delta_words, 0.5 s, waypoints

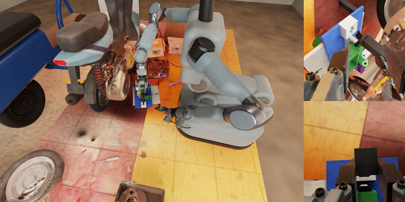R -69 888 817, 4 86 -51, -100 -1 -9, 22. L 42 889 674, -68 51 53, -66 -74 -13, 36. Camera 1126, 0 76 65, 100 0 0

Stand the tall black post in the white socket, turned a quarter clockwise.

R down 12 away 1 tipaway 0 close 22 L right 0 open 1
